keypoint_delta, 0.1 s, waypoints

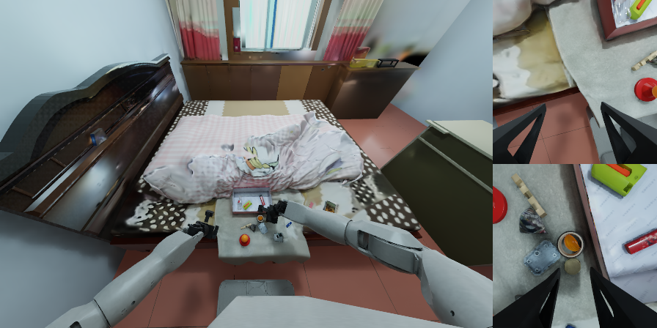R 136 946 346, -33 94 9, 24 0 97, 47. L -228 885 256, 10 93 36, 97 0 -26, 88. Base. Camera 991, -1 75 66, 100 1 0

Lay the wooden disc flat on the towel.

R501527495499501496502501505 L500500500504500499496500501 B500501500
